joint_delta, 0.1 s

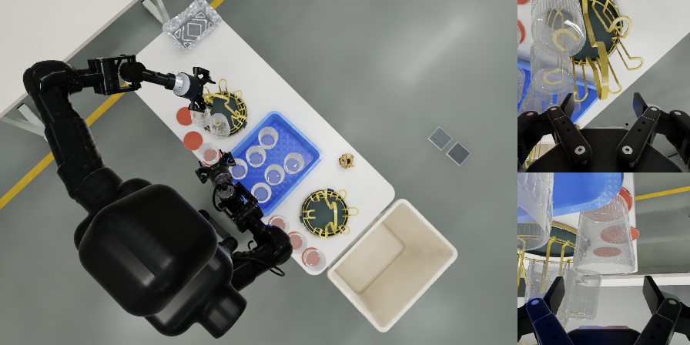R joints 49 -4 -12 83 59 -11 14, 242 143 118, 19 74 -64, -97 25 0, 86. L joints -50 63 -5 -81 130 -1 -22, 395 273 245, 43 -23 -87, 78 59 22, 79. Camera 211 -150 1388, 9 9 -99, 72 -70 0

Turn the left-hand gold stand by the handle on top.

R500500500500500500500501 L495479503529516514486499
